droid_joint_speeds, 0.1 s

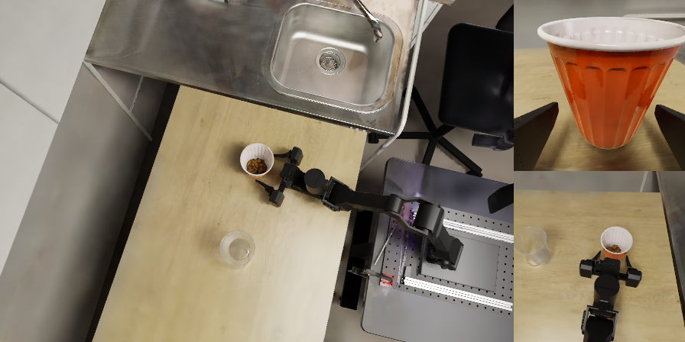R joints -12 128 75 39 0 1, 597 -124 47, 95 -20 -24, -21 -98 -1, 86. Camera 560 159 1186, 5 -23 -97, -97 -23 0

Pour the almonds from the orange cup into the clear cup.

[0.01, 0.28, 0.27, 0.07, 0.03, 0.04, 0.00]
